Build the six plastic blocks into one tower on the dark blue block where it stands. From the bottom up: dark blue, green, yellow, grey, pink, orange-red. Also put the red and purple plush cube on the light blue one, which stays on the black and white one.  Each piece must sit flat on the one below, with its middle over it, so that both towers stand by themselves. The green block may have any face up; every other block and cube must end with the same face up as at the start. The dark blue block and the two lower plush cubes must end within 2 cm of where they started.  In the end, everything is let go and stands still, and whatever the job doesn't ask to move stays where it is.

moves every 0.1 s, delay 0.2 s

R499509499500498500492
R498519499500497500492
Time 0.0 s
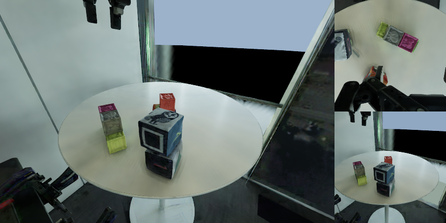C530 R461497337485599504419485557088e391423245

R496536498500486498494
R495550498500476496500
R495561497500464494500
R494565496501456493500
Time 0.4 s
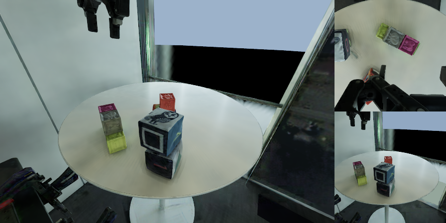C530 R460503337485599503415485551079e391423245

R494566496502451493500
R494565495502449493500
R495563495503449493500
R495563495504450493500
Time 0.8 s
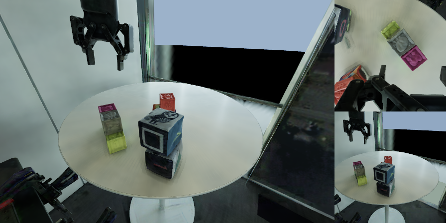C530 R458522336490599497401491511079e392423247

R496559495505457494500
R496555495504464496500
R497543496503475497500
R499533497502484498500
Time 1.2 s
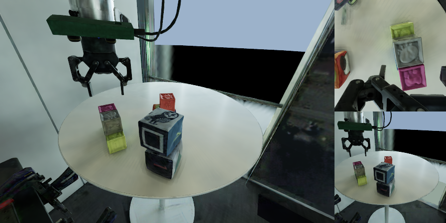C530 R456541335497600498407497465079e394423249

R501519499502491498500
R503509501502495498500
R504502501502497498500
R504499501501498499500
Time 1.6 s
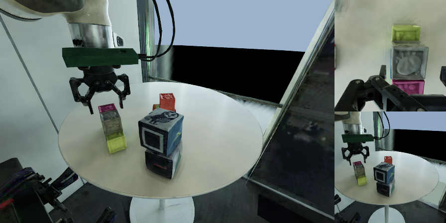C530 R454551334498600499413498450079e396423252

R503499501
R503499501
R503499501
R502499501
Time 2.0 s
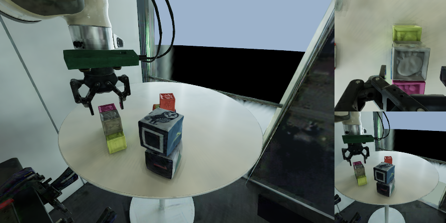C530 R455552334499600499414499449079e397423253

hold
hold
hold
R500510499500501500500
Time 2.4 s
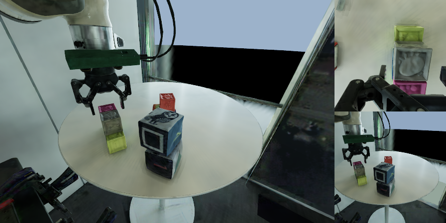C530 R455552334499600500414499448079e397423253

R501520498500503500500
R501528497500503500500
R500533497500503500500
R499527498
R498520500
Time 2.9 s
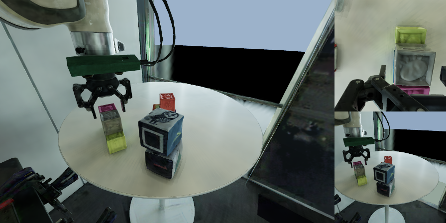C530 R456556334500600500414500449079e398423254

R498512501
R498507501
R498504501500502501495
R497503501500502501495
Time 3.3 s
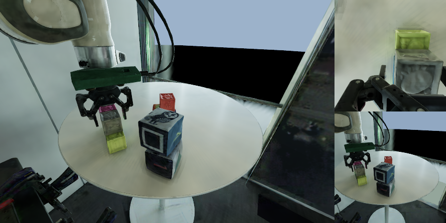C530 R456561333501600500414500449079e400424258

R497503501500502501495
R497503501
R498503501
R498502501
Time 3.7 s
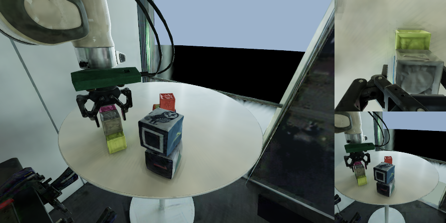C530 R456561333501600500414500449074e400424259

R498501502
R499500502
hold
hold
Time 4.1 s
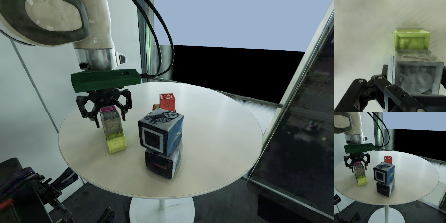C530 R456562333500600500413500450074e400424259

R500499501500500500460
R500499501500500500460
R500499501500500500460
R500499500500500500460
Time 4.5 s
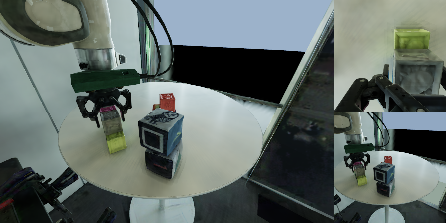C530 R455562333500600500413500451067e400424259

R500498500500500500460
R500498500500500500460
R505490499500500500460
R509482498500500500460
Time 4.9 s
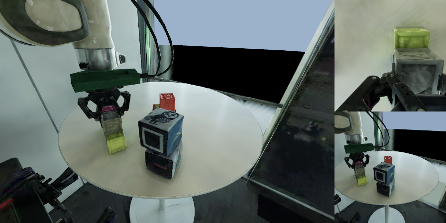C530 R455562334500600500413500451050e400424259

R525475503
R539471505
R548476517
R551485527
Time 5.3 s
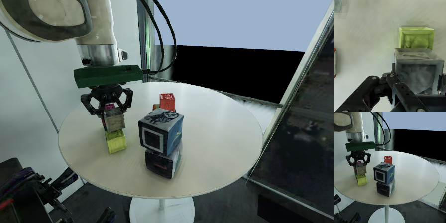C530 R459559336501600501413501451050e401424260

R537499545498498502490
R524511559497498502490
R504520573497497502490
R488524583497497502490
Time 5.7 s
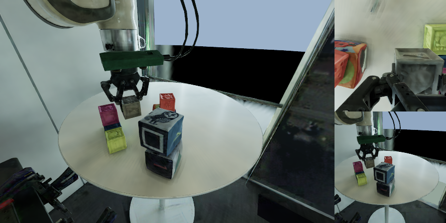C530 R470552345502600503412503453050e404426265

R478527586497499502490
R475528586497500501490
R480531575497500501490
R487534565497500501490
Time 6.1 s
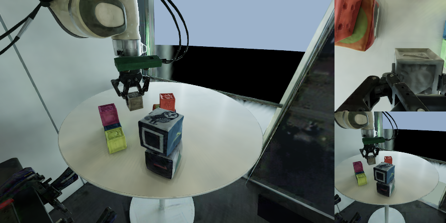C530 R466559369501600503413502451050e409432282

R496534545497500501490
R502532530497501501490
R506526516
R507519509
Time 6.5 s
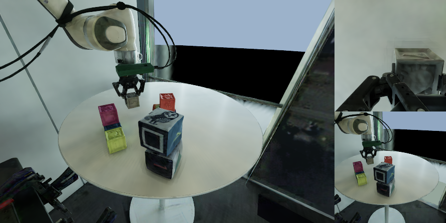C530 R459568387500600503413502450050e411440296

R507510505
R506504503
R506500502
R505498502
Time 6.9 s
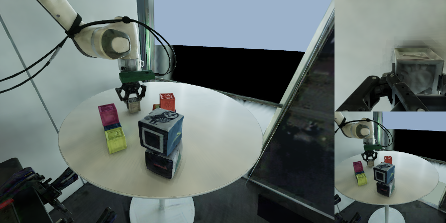C530 R459575390499600501413500451050e413445301

R505498501
R505499501
R504499500
R504500499
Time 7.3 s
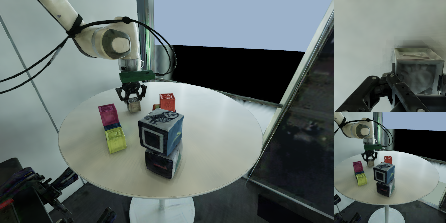C530 R459575391500600501413500451050e413445301

R503500498
R502500498
hold
hold
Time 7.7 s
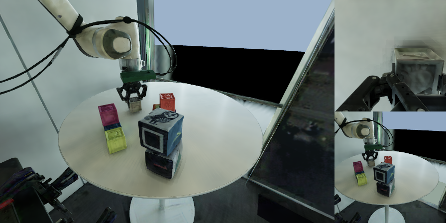C530 R460575391500600501413501451050e413445301

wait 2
R499502498
R499505497
R499505497499499500531
R499504498499499500531
R499502498499499500531
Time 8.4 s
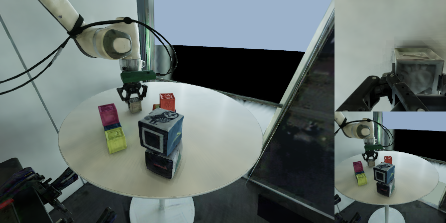C530 R460575390500600501413500451050e413446302

R500501499499499500523
R500491498500499500514
R500481497500499500505
R502470492
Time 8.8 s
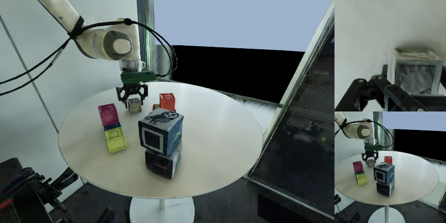C530 R460576390499600500413500451077e413446302

R503461487
R502455476
R499452466
R487448447500499499500
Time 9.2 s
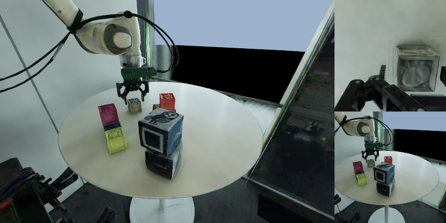C530 R461570390499600500412499452079e413444299

R475445431
R465451418
R459458410
R462477409
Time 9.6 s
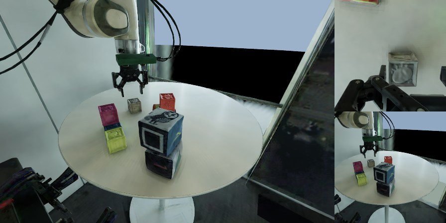C530 R460556380499600500412499452079e409435288

R467494410
R475505425
R483510441
R489508463502500498500
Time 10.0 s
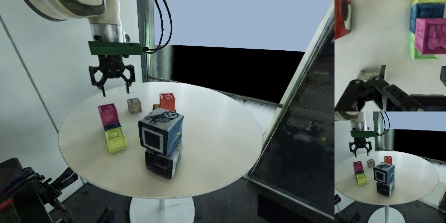C530 R452549358498600498413497452079e402426269

R494504479503499498500
R497501490503499498500
R499500494503499497500
R499499495503499498500
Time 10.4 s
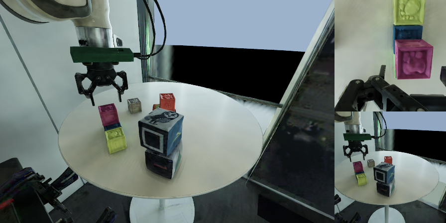C530 R449552347498600497412497452079e399424261

R499499494503499498500
R499499494502499498500
R499499495
R500499497
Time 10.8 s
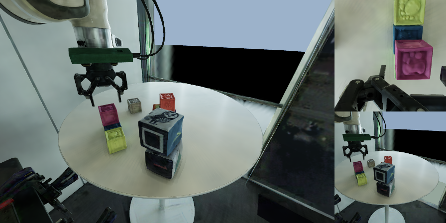C530 R448552347499600499412498452079e398424260

hold
hold
hold
hold
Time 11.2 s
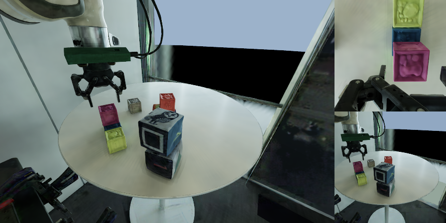C530 R448551346500600500413500452079e398424258

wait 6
R501511501500499500500
R502521500500498500500
R501528500
R500532499
R500526499
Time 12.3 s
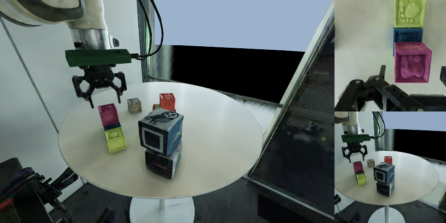C530 R448554346500600501413501451079e398424259

R500519500
R499511500
R499506500
R499503500501499501495
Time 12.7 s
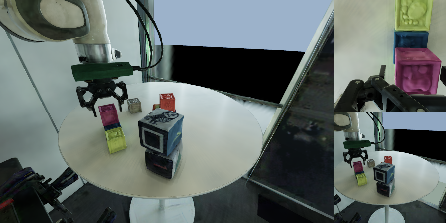C530 R449561346501600499413500450079e400425264

R498501500501499501495
R498501500
R498501500
R498501500
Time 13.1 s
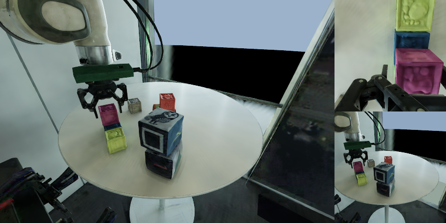C530 R449562346501600499414500450074e401425265

R498501500
R498501500
hold
hold
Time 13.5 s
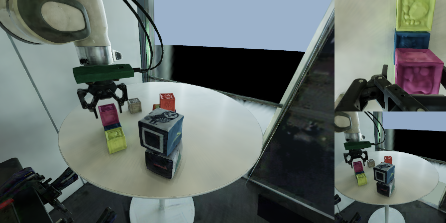C530 R449562346500600500414500449074e401425265

hold
R499500500500500500460
R500500500500500500460
R500499500500500500460
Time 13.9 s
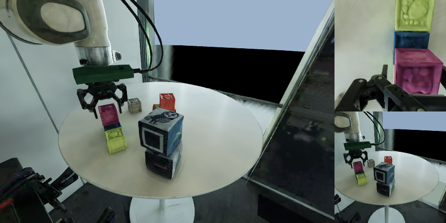C530 R449562346500600500414500449073e401425265

R500499500500500500460
R500498500500500500460
R499498500500500500460
R497489502500500500460
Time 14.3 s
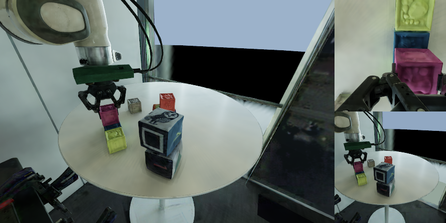C530 R449562346500600500414500449050e401425265

R494480504500500500460
R480473514
R466468524
R449471536
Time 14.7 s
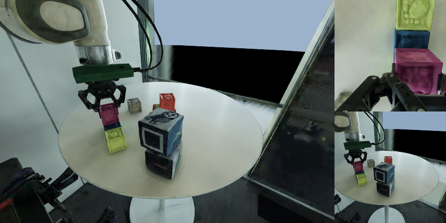C530 R448561346500600501414501449050e400425264

R438477543
R438495540498503501490
R444510534498504501490
R456533525498504500490
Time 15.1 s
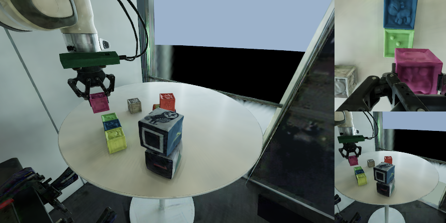C530 R435554357500600503415502448050e397424264

R465549521498503500490
R477552516498503500490
R485549512498503500490
R492537509
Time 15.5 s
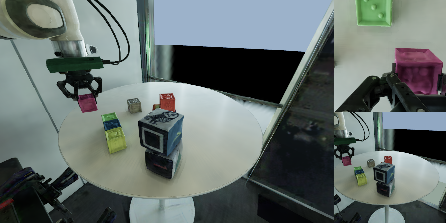C530 R420562364500600502414501449050e396426270

R496525508
R498513508
R498504509
R498500508
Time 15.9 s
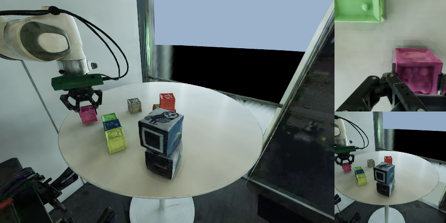C530 R418574364499600501414500449050e398429280

R498498508
R497499507
R497499506
R497500505
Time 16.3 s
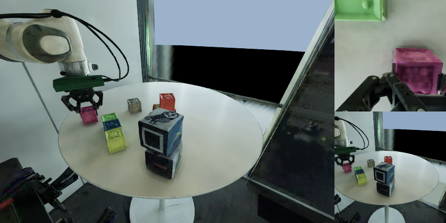C530 R418574365499600501414500450050e399430281

R499501503
hold
hold
hold
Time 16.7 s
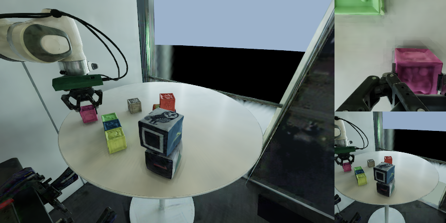C530 R417574366500600502413500451050e399430281

R501499498
R501499498
R500498498
R500498498
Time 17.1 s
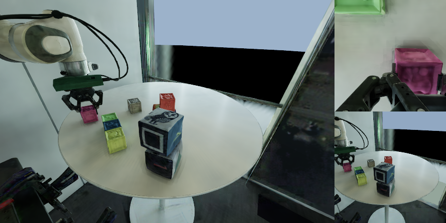C530 R417575367500600501413501451050e399430282

R501498498
R501498499
R500500498500500500531
R500502497500500500531
R500502497500500500531
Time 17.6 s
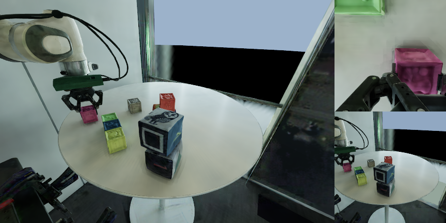C530 R417575366500600501413500451050e399430282

R500502497500500500523
R501493495500500500514
R501485493500500500505
R505474489
